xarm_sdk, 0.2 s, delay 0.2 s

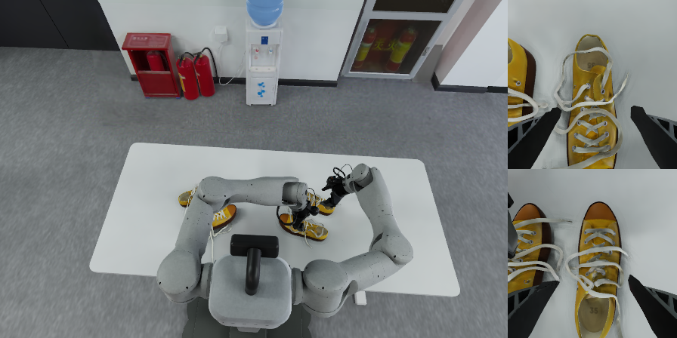R 459 -304 113, 6 48 -88, 96 -28 -8, 82. L 333 -225 100, -11 -34 -94, -95 30 0, 81. Camera -144 -1 1321, 52 2 -86, 6 -100 2
right.set_servo_cartesian([458.7, -304.4, 113.5, -174.6, -28.4, 71.4])
right.set_gripper_position(846)
left.set_servo_cartesian([332.7, -224.5, 100.4, 179.9, -20.7, -107.2])
left.set_gripper_position(840)

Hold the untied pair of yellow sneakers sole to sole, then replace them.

right.set_servo_cartesian([459.6, -301.0, 88.5, -175.4, -28.2, 70.0])
right.set_gripper_position(850)
left.set_servo_cartesian([330.7, -230.4, 77.8, 179.7, -21.0, -107.2])
left.set_gripper_position(850)
